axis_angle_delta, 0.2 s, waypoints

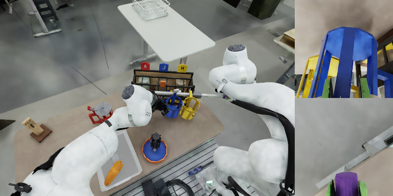R 329 -629 182, -14 -22 -97, -85 52 0, 24. L 436 -285 146, -1 -62 -78, 100 -2 0, 31. Camera 21 49 943, 53 -27 -80, -45 -89 0

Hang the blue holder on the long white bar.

right position: 0.0 0.0 0.0; gripper: 0.0
left position: 0.0 0.3 0.9; rotation: -0.99 0.13 0.11 0.5; gripper: 3.1
